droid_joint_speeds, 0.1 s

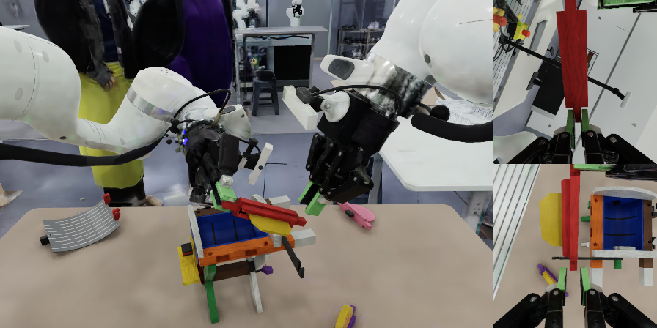R joints 79 -36 -42 -132 -2 121 -67, 375 -107 278, -3 47 -88, 95 30 12, 20. L joints -12 31 -16 -80 -53 52 8, 343 20 303, -95 -29 -12, 3 -46 89, 10. Camera -90 -28 567, 90 3 -44, 3 -100 -2

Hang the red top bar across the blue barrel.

[0.01, 0.01, -0.01, -0.03, 0.00, 0.03, 0.00, 0.77, 0.00, 0.00, 0.00, 0.00, 0.00, 0.00, 0.00, 1.00]
